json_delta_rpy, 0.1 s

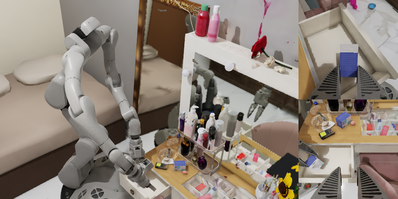R 507 -346 178, 24 44 -87, 87 -48 0, 49. L 372 -198 70, 21 -35 -91, -86 -51 0, 51. Camera 904 -1463 1579, -28 78 -56, 94 34 0

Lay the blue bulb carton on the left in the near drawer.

{"right": {"position": {"x": 1.6, "y": 0.2, "z": 1.2}, "grip": 0.41}, "left": {"position": {"x": 1.1, "y": 1.0, "z": -0.5}, "grip": 0.41}}
